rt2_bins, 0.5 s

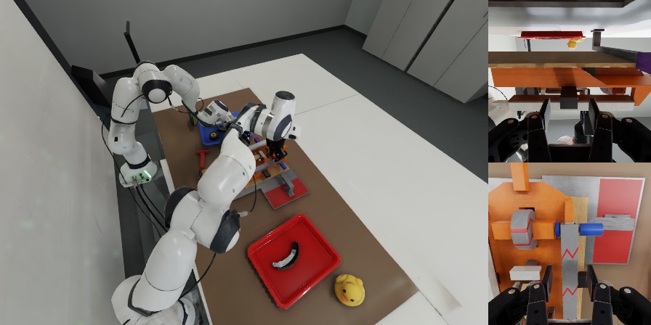R 639 -34 198, 0 0 -100, 5 -100 0, 43. L 576 167 124, 5 -100 0, 100 5 0, 50. Camera 245 -528 951, 26 55 -79, 90 -43 0

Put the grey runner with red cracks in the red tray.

0 128 129 108 128 128 128 129 129 105 128 128 128 128 109
